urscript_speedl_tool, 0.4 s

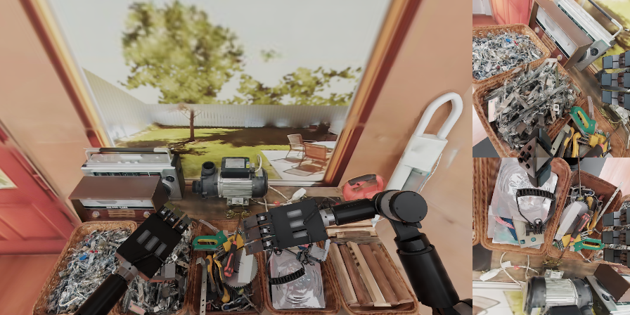R 144 637 326, 18 93 33, 87 1 -50, 114, tips -112 -40 144, -161 -173 131, -136 -195 131, -110 -215 123. L -204 652 313, -36 93 11, -17 -18 97, 114, tips -112 41 144, -160 174 130, -136 196 130, -109 215 121. Base. Head 0 41. Camera 887, 0 66 75, 100 -1 0

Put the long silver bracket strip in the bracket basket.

speedl(in_tool([0.000, 0.000, 0.000, 0.00, 0.00, 0.00]), a=5) # right
rq_move(0) # right
set_thumb([0.000, 0.000, 0.000]) # right
set_index([0.000, 0.000, 0.000]) # right
set_middle([0.000, 0.000, 0.000]) # right
set_ring([0.000, 0.000, 0.000]) # right
speedl(in_tool([0.000, 0.000, 0.000, 0.00, 0.00, 0.00]), a=5) # left
rq_move(0) # left
set_thumb([0.000, 0.000, 0.000]) # left
set_index([0.000, 0.000, 0.000]) # left
set_middle([0.000, 0.000, 0.000]) # left
set_ring([0.000, 0.000, 0.000]) # left
set_base([0.049, -0.002, -0.003])
set_head([0.00, 0.00])
